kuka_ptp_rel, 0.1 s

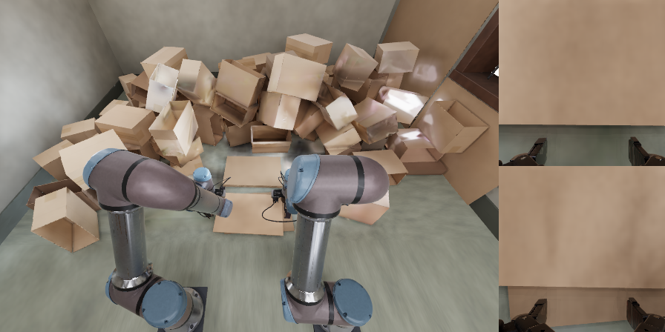R joints 87 -63 128 -155 -89 91, 465 -171 32, -1 0 -100, 100 -6 -1, 87. L joints 69 -63 127 -154 -91 -107, 479 234 34, 0 0 -100, -100 7 0, 88. Camera -100 6 1046, 66 2 -75, -1 -100 -3

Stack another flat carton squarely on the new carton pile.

R: PTP_REL {A1 0.00, A2 0.35, A3 0.11, A4 -0.49, A5 0.00, A6 0.00}
L: PTP_REL {A1 0.12, A2 0.74, A3 -0.26, A4 -0.44, A5 -0.01, A6 0.11}
